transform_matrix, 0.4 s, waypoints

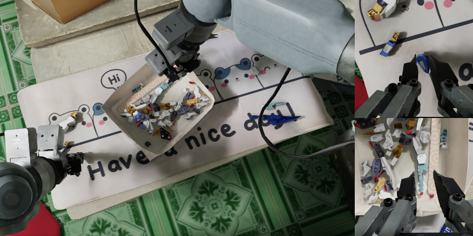R 508 22 69, -13 26 -96, 74 67 8, 21. L 342 208 26, 40 -16 -90, 2 -98 18, 15. Camera 131 -9 980, 30 1 -95, 2 -100 0
right matrix: -0.659 0.741 -0.127 0.508 0.699 0.666 0.260 0.022 0.277 0.082 -0.957 0.069; gripper: 0.021
left matrix: 0.918 0.015 0.397 0.342 0.085 -0.984 -0.159 0.208 0.388 0.180 -0.904 0.026; gripper: 0.015

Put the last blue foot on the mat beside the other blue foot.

right matrix: -0.657 0.742 -0.134 0.506 0.702 0.667 0.251 0.024 0.275 0.071 -0.959 0.065; gripper: 0.023
left matrix: 0.918 0.014 0.396 0.342 0.084 -0.984 -0.160 0.208 0.387 0.180 -0.904 0.016; gripper: 0.000
